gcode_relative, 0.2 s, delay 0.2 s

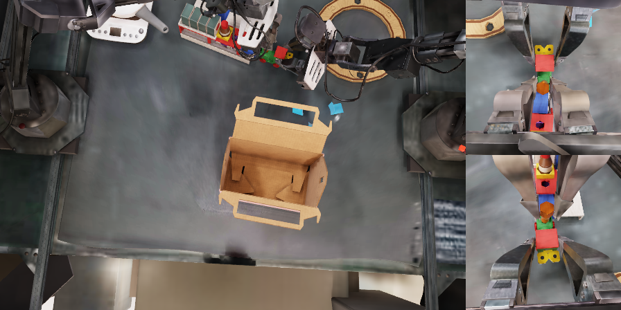R 156 -77 74, 26 75 -60, 94 -34 -1, 27. L 167 -46 102, -7 -25 -97, -96 29 -1, 15. Camera -259 20 928, 20 0 -98, 6 -100 1

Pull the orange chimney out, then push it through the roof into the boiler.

T1 G91 G1 X0.0 Y0.0 Z0.7 A0.0 B0.0 C0.0 S0.0
T2 G91 G1 X0.4 Y0.0 Z1.2 A0.0 B0.0 C0.0 S0.0
